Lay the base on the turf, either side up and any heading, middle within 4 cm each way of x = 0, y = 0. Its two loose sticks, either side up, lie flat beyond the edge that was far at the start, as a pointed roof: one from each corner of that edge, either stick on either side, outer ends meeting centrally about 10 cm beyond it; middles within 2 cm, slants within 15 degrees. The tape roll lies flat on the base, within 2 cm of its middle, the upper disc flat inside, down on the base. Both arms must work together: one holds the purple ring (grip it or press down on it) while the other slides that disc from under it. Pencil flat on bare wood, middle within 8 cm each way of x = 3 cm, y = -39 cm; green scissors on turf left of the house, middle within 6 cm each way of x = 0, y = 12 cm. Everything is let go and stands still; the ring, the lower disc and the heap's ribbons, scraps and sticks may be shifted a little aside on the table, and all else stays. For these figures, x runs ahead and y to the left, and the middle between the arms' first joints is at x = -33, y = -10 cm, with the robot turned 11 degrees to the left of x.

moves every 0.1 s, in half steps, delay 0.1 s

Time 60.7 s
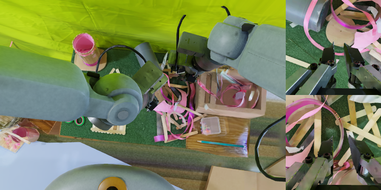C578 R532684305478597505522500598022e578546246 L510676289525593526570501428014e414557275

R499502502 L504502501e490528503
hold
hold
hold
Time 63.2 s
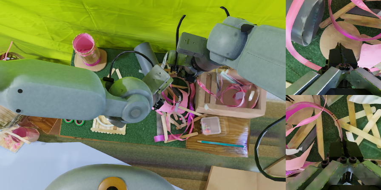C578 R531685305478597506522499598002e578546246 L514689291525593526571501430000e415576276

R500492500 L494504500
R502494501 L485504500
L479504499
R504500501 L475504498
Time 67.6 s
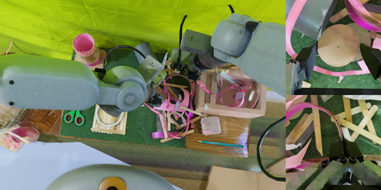C578 R533684306478597506522499598002e579545246 L510690292525595520574495433062e412576275

L498502499
L499502496
L499502496
L497502497
L498502499
L497502497
L497502497
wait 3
L497496495
L494488491
L494458493
L499430502
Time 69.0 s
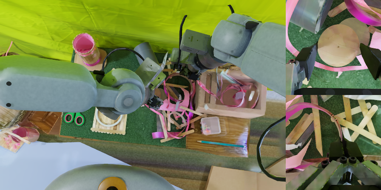C578 R533684306478597506522499598002e579545246 L509689290524595519574495433062e410575275

L506442509
L489456497
L470454487
R500502500 L454466483502500501490
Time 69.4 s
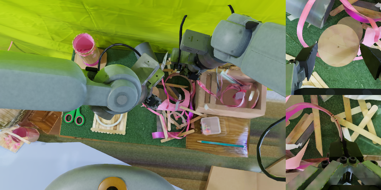C578 R533684306478597506522499598002e579545246 L505678289524595519575495434062e405569274

L446488475
R500502500 L438504468502500501490
L465498484
R498502501 L466498482
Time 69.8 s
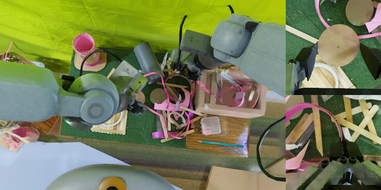C578 R533684306478597506522499598002e579545246 L494678283522595520575496434062e395566272

R498504501 L450498482504498499490e459482486
L440504474e454484481
L466498482
L474498488
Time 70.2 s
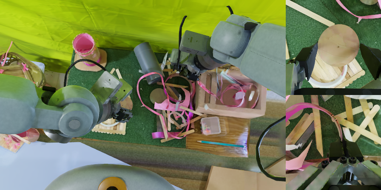C578 R533684306478597505522500598002e578546246 L484679279522595521575497434062e388565269

L473496492502500499490
R501502502 L471498491
L480496495
L485496498
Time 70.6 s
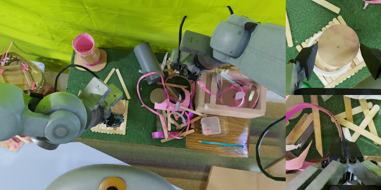C578 R533685306478597506522499598002e578546246 L478680276521595521575497434062e383565267

L489496499504500499490
L492494500
L489496499
L488496501
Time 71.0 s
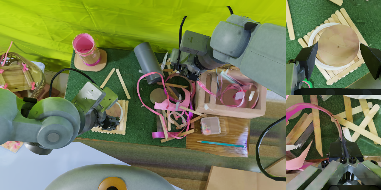C578 R533685306478597506522499598002e578546246 L476680275522595521575498434062e381565266

L490496501
L497494505
L502492508
L504492509
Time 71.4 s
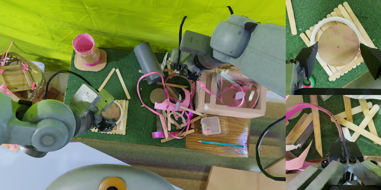C578 R533685306478597506522499598002e578546246 L474681274521595522575498434062e379565265

L504494507
L504494507
L504494507
L503494505
L503496503
hold
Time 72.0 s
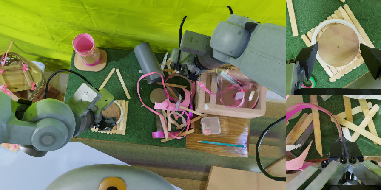C578 R533685306478597506522499598002e578546246 L474680274522595522575498434062e379564265

hold
hold
R500500500500500500515 L499516502
R500498500500500500515 L497534503
R499474498500500500512 L494540500
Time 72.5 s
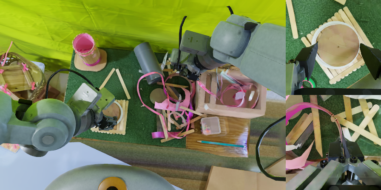C578 R533685306478597506522499598008e579545246 L474681275522595523575498434062e379565265

R499456498500500500505 L496532499
R500462500 L500520500
R501470498 L499514498
R500472494 L499510498
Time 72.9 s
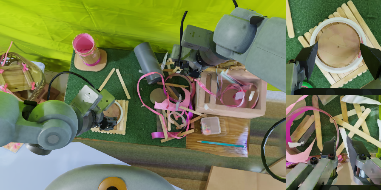C578 R533678307478597506521499598016e579542244 L474686275522595523575498434062e380568265

R501472498 L498510499
R501478496 L499510498
R501482496 L499508498
R501484496e512498491 L499508498
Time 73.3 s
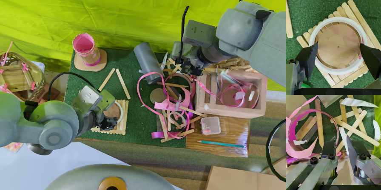C578 R533673307478597506521499598016e580539242 L474687275522595523575498434062e380569265

R502484493e512500491 L499508498
R499484496 L499508498
R499486496 L499506498
R499490498 L498504499
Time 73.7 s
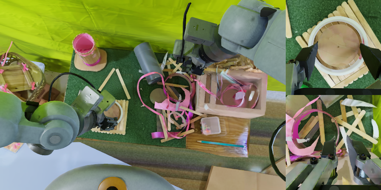C578 R533670307478597506522499598016e581538241 L474688275522595523575498434062e381569266

R499496496 L498504499
R499498496 L499504498
R499498496
hold
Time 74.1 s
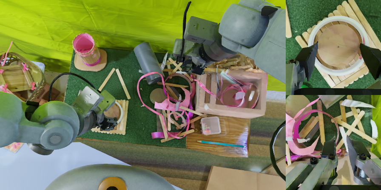C578 R533670306478597506522499598016e582537240 L474688275522595522575498434062e381569266

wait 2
R507470494 L500500500501498502514
R513440493 L500498500501498502506
R514436496
R519436487500502500500 L500478500
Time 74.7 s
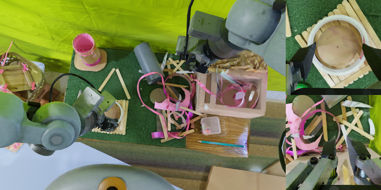C578 R535661306477597506522499598016e584533235 L474689275521595523576499435068e381568266

R527430477501504502500 L500460500
R541442473504510509500e561492422 L493440504501500498500
R545464466506514515500e576514410 L483432505503502497500
R540478463505514517500 L480434503
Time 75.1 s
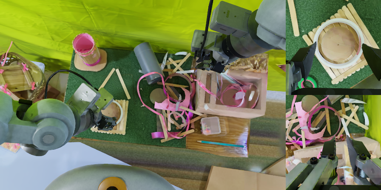C578 R542649300472596510528499596016e592530222 L472678276522595524576499435068e375564262

R537478466506512515500 L466452505507502494500
R539480465506514515500 L447464512512504489500e412492430
R540480463506514515500 L429474506512502491500
R525486475504508509500 L457482501507500494500
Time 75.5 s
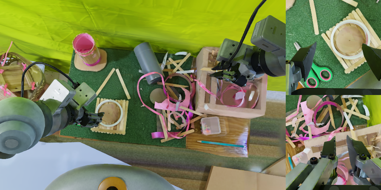C578 R550645294464592517538498593016e603535206 L462670279528591530574499433068e362560250

R523486478504508509500 L459482500507502494500
R532482471505510513500 L445476510512504491500
R541482467504514515500 L434476509510502491500
R527486477503510512500 L455482503506500492500
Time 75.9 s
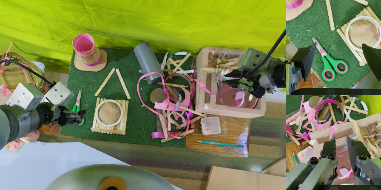C578 R555642289459588522543498590016e609540193 L453666280533588535572500431068e350560236

R520488482504508507500e518550444 L466484505507500494500
R520488482504506507500 L466486505507502494500e471498437
R516488483503506510500 L469486506505500495500e477498442
R515492488502506506500 L472488505503500497500
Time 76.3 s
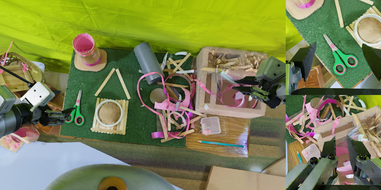C578 R561639285454585527549499587016e613551180 L445663282538584539572500430068e341561220

R512494491501506504500 L480490503503500497500
R508494492501504504500 L485492504503500497500
R508496492501502504500 L486494502
R508498492501502504500 L486494504503500497500
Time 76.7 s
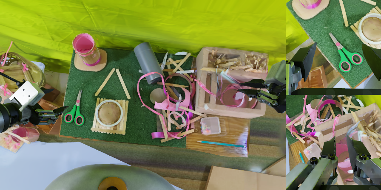C578 R563637283453583529551499586016e614558174 L441661282540583540571500430068e339563213

R509498494503504503500 L487494505
R507496494 L485494504503498497500
R501496496e499526490 L489494505
L496498501e499496498
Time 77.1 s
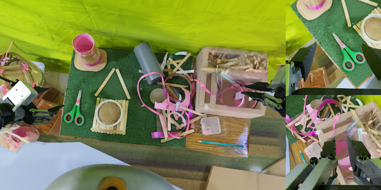C578 R564637282452582530553499585016e615566170 L439660283541581542571500430068e337565207

hold
R499504498
R499504498
hold
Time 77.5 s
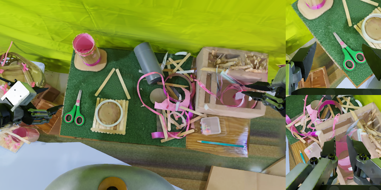C578 R564636282452582531552499585016e615567170 L438660283541581542571500430068e337564206

hold
hold
hold
hold
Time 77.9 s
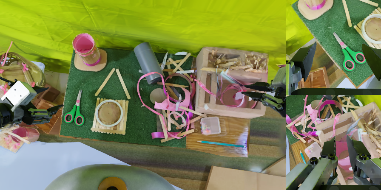C578 R564636282452582530552499585016e615567170 L439660283541581542571500430068e337564206

hold
hold
hold
hold
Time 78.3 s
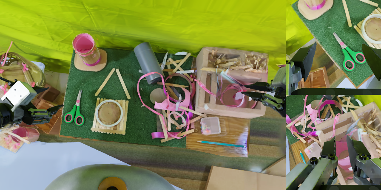C578 R564637282452582531553499585016e615567170 L439660283541581542571500430068e337564207

hold
hold
hold
hold
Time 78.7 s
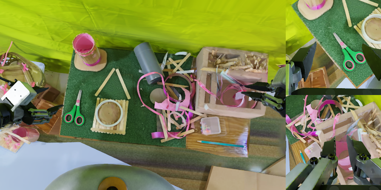C578 R564637282452582531553499585016e615567170 L439660283541581542571500430068e337564207

done
